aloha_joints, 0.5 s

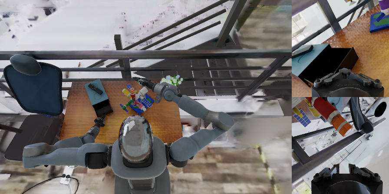R joints 9 34 -38 117 -55 11 -17, 541 28 378, 60 77 -21, -49 56 67, 22. L joints 46 -5 45 -116 -35 -12 -35, 413 301 32, 87 -24 -42, -43 -78 -45, 0. Camera -157 -35 1370, 48 -1 -88, -2 -100 0
[0.802, -0.079, 0.783, -2.024, -0.605, -0.216, -0.610, 0.00, 0.158, 0.591, -0.661, 2.049, -0.953, 0.195, -0.302, 0.22]

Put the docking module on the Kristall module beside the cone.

[0.766, -0.096, 0.746, -1.965, -0.648, -0.209, -0.533, 0.00, 0.158, 0.591, -0.661, 2.049, -0.953, 0.195, -0.302, 0.22]
